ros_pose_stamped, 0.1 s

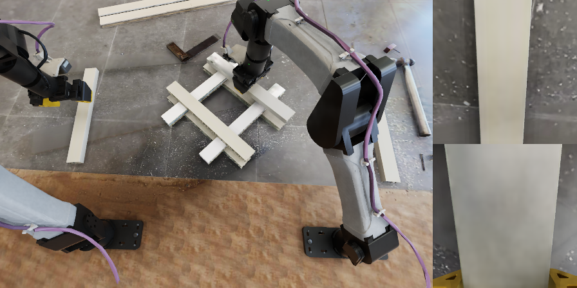R 449 -72 59, 5 4 -100, 72 -69 0, 40. L 370 467 71, 13 -1 -99, 14 -99 3, 89. Camera 61 7 573, 34 3 -94, 3 -100 -2
right_pose: {position: {x: 0.4489, y: -0.0719, z: 0.0594}, orientation: {x: -0.920, y: -0.391, z: -0.032, w: 0.011}}
right_gripper: {position: 0.0401}
left_pose: {position: {x: 0.3697, y: 0.4673, z: 0.0712}, orientation: {x: 0.995, y: 0.069, z: 0.064, w: 0.011}}
left_gripper: {position: 0.0893}

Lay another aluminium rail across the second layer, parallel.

right_pose: {position: {x: 0.4533, y: -0.0638, z: 0.0714}, orientation: {x: -0.917, y: -0.394, z: -0.052, w: 0.028}}
right_gripper: {position: 0.0000}
left_pose: {position: {x: 0.3686, y: 0.4722, z: 0.0652}, orientation: {x: 0.997, y: 0.051, z: 0.060, w: 0.002}}
left_gripper: {position: 0.0903}
